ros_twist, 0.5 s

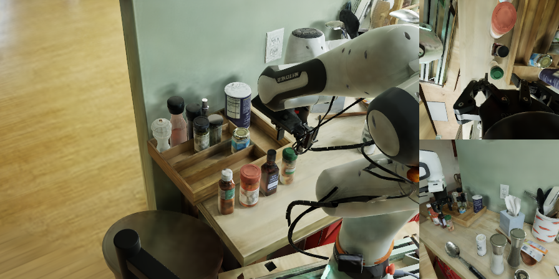R 321 46 139, 3 0 -100, 93 37 3, 69. Camera -539 495 984, 73 -19 -66, -26 -97 -1

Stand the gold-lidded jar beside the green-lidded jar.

twist: {linear: {x: 0.116, y: 0.075, z: -0.029}, angular: {x: 0.00, y: 0.00, z: -0.33}}
gripper: {position: 0.068}
